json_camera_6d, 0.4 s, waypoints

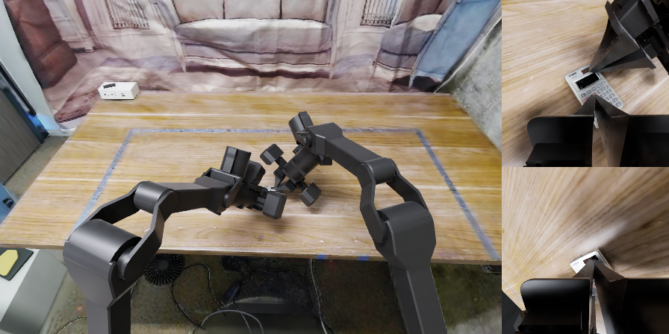R 76 57 787, -43 52 74, 69 72 -11, 0. L 37 83 753, 53 14 83, 80 25 -55, 0. Camera 630, -2 -69 -72
{"right": {"position": [0.076, 0.057, 0.787], "rotation": [0.589, -0.465, 0.661, 0.686, 0.720, -0.106], "gripper": 0.000}, "left": {"position": [0.037, 0.083, 0.753], "rotation": [0.290, -0.957, -0.022, 0.796, 0.254, -0.550], "gripper": 0.000}}

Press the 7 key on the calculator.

{"right": {"position": [0.077, 0.062, 0.790], "rotation": [0.596, -0.452, 0.663, 0.689, 0.712, -0.135], "gripper": 0.000}, "left": {"position": [0.036, 0.088, 0.757], "rotation": [0.292, -0.956, -0.028, 0.793, 0.258, -0.552], "gripper": 0.000}}
